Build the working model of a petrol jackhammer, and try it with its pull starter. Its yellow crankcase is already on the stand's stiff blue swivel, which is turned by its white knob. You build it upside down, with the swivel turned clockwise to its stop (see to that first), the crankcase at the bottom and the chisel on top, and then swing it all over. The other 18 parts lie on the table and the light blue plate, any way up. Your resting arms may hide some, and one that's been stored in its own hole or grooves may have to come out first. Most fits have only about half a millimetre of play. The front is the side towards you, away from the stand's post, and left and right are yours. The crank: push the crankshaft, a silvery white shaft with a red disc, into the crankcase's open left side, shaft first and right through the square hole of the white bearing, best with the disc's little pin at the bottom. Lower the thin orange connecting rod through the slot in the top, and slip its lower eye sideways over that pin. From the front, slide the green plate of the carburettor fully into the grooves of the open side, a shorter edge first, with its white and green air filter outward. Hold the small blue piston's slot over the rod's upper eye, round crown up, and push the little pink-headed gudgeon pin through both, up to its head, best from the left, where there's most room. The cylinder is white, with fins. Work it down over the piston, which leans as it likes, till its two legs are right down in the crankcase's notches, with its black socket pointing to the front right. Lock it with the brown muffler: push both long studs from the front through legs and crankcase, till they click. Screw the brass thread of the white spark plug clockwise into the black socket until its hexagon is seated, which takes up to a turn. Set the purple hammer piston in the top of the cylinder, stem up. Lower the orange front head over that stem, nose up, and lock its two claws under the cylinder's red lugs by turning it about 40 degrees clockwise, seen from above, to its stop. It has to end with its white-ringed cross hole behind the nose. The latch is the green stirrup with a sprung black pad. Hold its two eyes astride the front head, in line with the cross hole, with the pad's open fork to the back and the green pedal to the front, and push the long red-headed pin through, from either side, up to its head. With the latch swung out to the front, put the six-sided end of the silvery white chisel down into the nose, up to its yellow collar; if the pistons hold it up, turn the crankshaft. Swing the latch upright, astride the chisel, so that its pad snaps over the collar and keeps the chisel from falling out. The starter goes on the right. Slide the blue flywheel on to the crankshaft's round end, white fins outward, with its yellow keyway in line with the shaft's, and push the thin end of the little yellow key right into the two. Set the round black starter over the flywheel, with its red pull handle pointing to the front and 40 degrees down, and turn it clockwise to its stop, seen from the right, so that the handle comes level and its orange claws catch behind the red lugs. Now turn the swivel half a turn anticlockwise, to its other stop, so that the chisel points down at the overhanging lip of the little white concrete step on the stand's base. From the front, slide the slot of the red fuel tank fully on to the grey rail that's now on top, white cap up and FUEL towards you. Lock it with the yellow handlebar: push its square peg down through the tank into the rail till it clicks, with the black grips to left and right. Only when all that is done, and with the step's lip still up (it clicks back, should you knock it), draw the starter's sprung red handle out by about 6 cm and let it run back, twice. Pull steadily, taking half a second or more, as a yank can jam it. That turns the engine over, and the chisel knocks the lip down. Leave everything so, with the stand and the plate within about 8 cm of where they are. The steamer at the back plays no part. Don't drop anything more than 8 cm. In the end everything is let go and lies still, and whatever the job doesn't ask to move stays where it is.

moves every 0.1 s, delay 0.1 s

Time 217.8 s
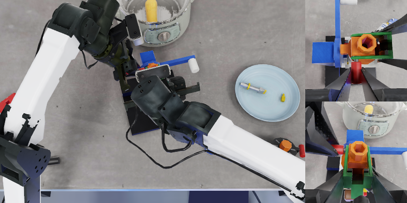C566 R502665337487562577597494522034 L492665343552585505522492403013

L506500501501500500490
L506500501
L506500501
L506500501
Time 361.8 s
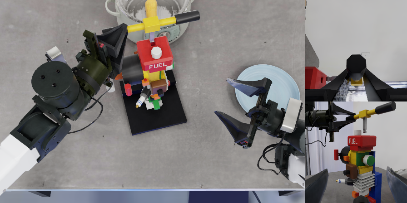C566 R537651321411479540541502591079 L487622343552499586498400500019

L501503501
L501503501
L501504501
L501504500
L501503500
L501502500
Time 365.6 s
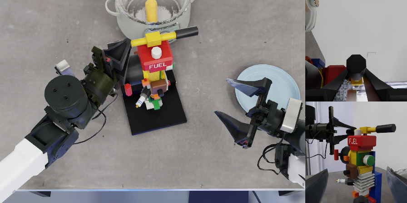C566 R537651321411479540541502591079 L488634343551500586500400501019

L500516501496500504490
L500517501496500504490
L500520501495500505490
L500523501494500505490
L500525501494500506490
L500527501493500507490
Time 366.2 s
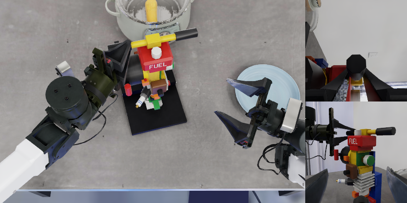C566 R537651321411479540541502591079 L488635343551501586500400501019

L500530501492500507490
L500531501492500508490
L500530501492500508490
L500530501492500508490
L500530501492500507490
L500531501492500507490
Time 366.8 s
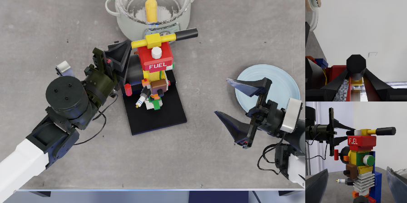C566 R537651321411479540541502591079 L488635343551501586500400501019

L500530501492500507490
L500528500493500507490
L500528500493500507490
L500528500492500507490
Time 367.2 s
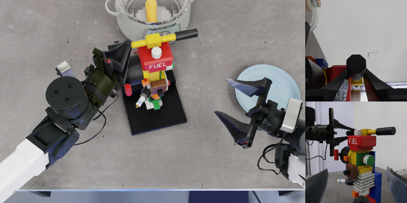C566 R537651321411479540541502591079 L488635343551500586500400501019

L500528500492500507490
L500528500492501507490
L500528500492501507490
L500528500492501507490
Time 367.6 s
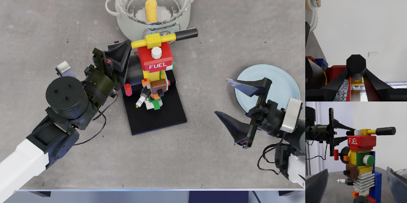C566 R537651321411479540541502591079 L488635343551501586500400501019

L501520499495501505490
L501512499497501503490
L501504499500500500490
L501497499502500498490
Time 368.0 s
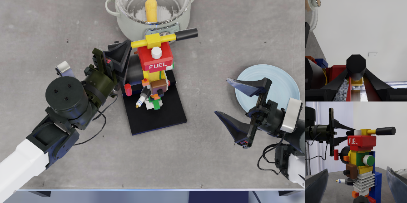C566 R537651321411479540541502591079 L488635343551500586500400500019

L500497500
hold
L500499500500500500518
L500498500500500500518
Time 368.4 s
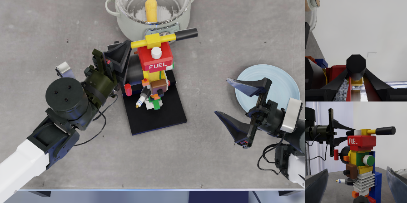C566 R537651321411479540541502591079 L488635343551500586499400500020

L500499500500500500515
L500495500
L500496499
L500496499
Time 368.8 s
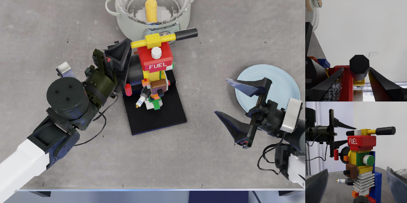C566 R537651321411479540541502591079 L488636343551501586500400501035

L500496500
L500497500
L500498500
hold
hold
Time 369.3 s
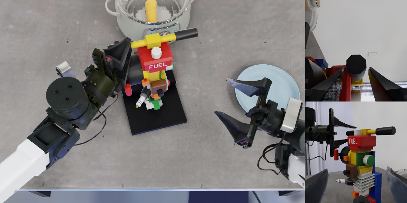C566 R537651321411479540541502591079 L488635343551500586500400500035

hold
R492497500499502504460 L490500486501501500500
R483493500499505509460 L480500472502502501500
R476493500498510512466 L475497472510508512500
R474495501497515513485 L475498480517514523500
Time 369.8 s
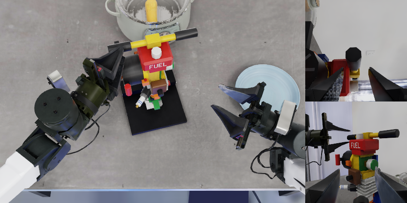C566 R532650320414473543543506590041 L483634336553497585501400496035

R475499506495518510495 L478501486523517529500
R476503512493520507500 L484501486525518530500
R474505517492522502500 L486503487528517529540
R472506520491523499500 L486505487530517527540
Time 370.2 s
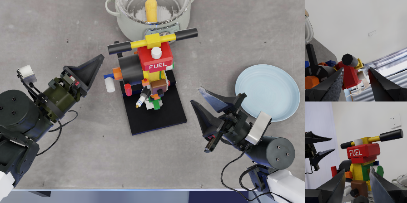C566 R520649321429467563560520578032 L473633331570496571533413463048

R467506520491524496500 L485507487531517525532
R463507518490524493500 L484507487533517524513
R461507507491524489500 L483509486534516523500
R462509497491524486500 L481511484535516522500
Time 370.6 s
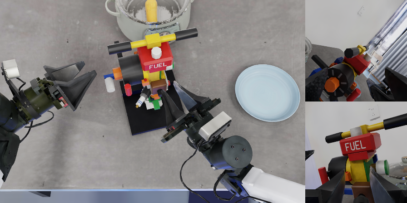C566 R506651326445478581577523559032 L467635328582496557544441432080

R464510482492524482500 L480512483534516519500
R467510471492524479500 L479512482532515517500
R475507482495519481500 L484509484525512513500
R483506499497515485500 L488507486519509509500
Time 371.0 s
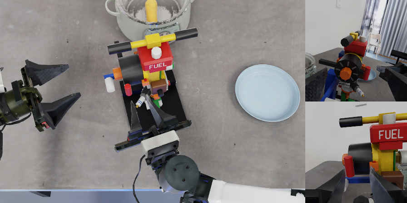C566 R490653318469497595595507531032 L458639323592498540540488409080

R493504506499509491500 L494505492510505504500
R497502501499503496500 L498503495504503502500
L500501498
L500502499
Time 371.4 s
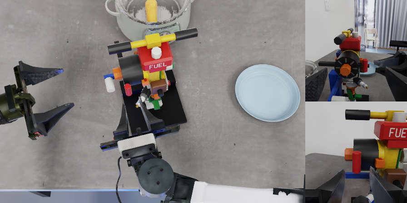C566 R488654319476501597597499524032 L457640321594498535535499406080

hold
R499498500
R499499500
hold
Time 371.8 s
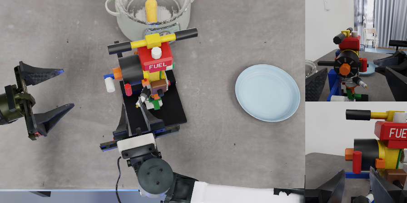C566 R488654319476501597597499524032 L457640321594498535535499406080

hold
hold
hold
R498500506
R497500511
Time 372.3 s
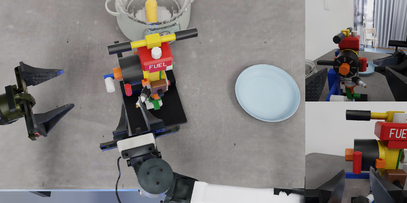C566 R488654319476501597597500524032 L457640321594498535535498406080

R498501513501501500500
R498502511
R498501509
R499499507
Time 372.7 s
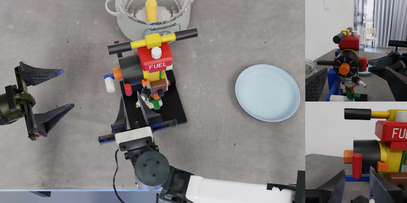C566 R487654323477500597597500523032 L457640321594498535535498406080

R499499506
R498500508
R498500509
R498501506
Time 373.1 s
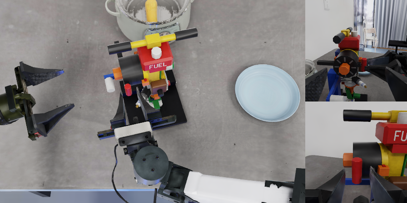C566 R487654326477500597597501523032 L457640321594498535535498406080

R499501503
R500502501
R500501501500499499468
R500501501500499500468
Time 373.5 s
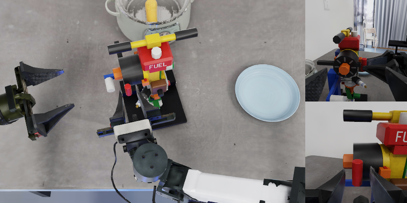C566 R486654326477500597597501523018 L457640321594498535535498406080

R500501501500500499482
R500501501500500499487
R500501501500500499487
R500501501500500500487
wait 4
R501501497
R502501493
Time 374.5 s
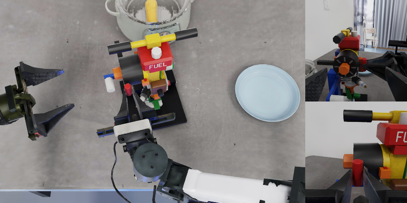C566 R486654326477499597597501523013 L457640321594498535535498406080

R503501486
R504501481
R505502477
R505502476
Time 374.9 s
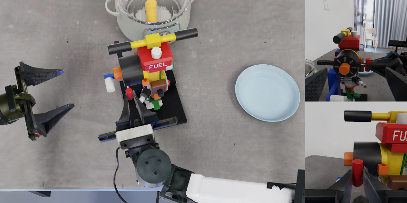C566 R487654323476499597597501524013 L457640321594498535535498406080

R505501476
R505501474
R505501476
R505501478
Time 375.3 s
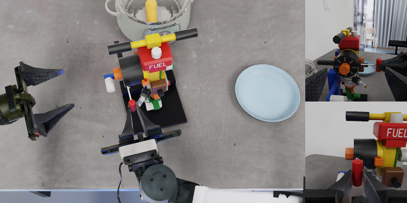C566 R489654315476499597597500524013 L457640321594498535535498406080

R503501485
R502501491
R501501494
R501501494
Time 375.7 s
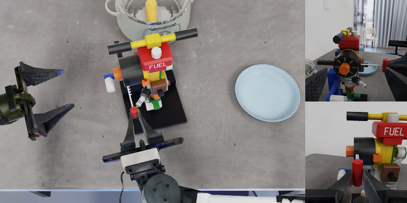C566 R490654313476499597597500524013 L457640321594498535535498406080

R499501500
R498501507
R496500515
R496500519
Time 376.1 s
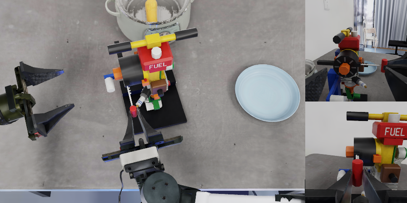C566 R489654314476499597597500524013 L457640321594498535535498406080

R495500521
R495500521
R495501520
R496501518
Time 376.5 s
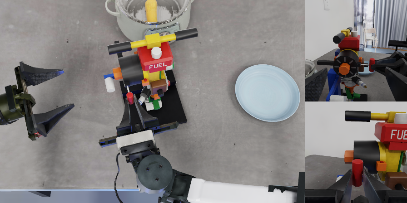C566 R487654322476499597597500524013 L457640321594498535535498406080

R497501512
R498501508
R499501503
hold
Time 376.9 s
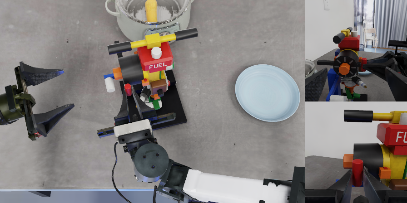C566 R486654326476499597597500524013 L457640321594498535535498406080

R501501497
R502501493
R503501487
R504501482
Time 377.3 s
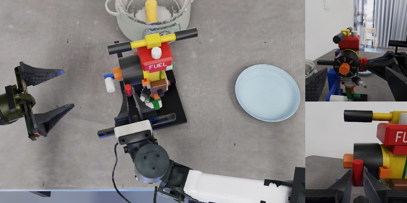C566 R487654326476499597597500524013 L457640321594498535535498406080

R505501479
R505501477
R505501476
R505501477
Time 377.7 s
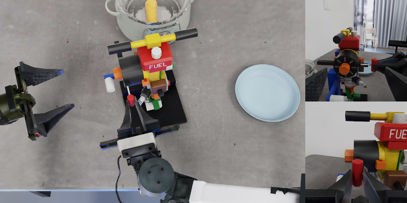C566 R489654318476499597597500524013 L457640321594498535535498406080

R505501479
R504501480
R503501487
R501501493
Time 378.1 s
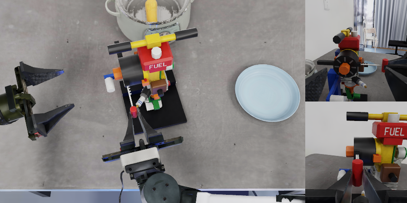C566 R490654313476499597597500524013 L457640321594498535535498406080

R501501496
R501501496
R499501502
R498501508
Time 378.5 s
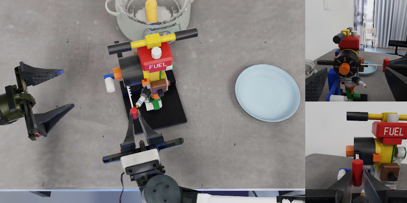C566 R490654312476499597597500524013 L457640321594498535535498406080

R496500515
R495500519
R496500519
R496500516
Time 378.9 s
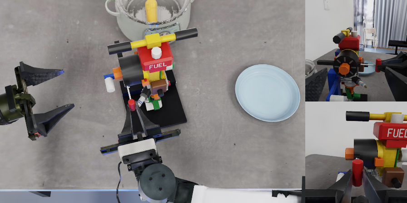C566 R488654318476499597597500524013 L457640321594498535535498406080

R497501513
R497501511
R498501509
R498501508
